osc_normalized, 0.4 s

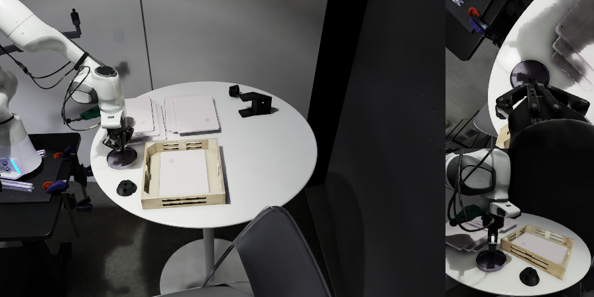R 445 -81 41, -2 0 -100, 64 77 -1, 7. Camera 828 -1202 1006, 0 76 -65, 100 0 0

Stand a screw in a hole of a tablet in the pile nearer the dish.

[0.003, -0.003, -0.047, 0.000, 0.000, 0.000, 0.84]
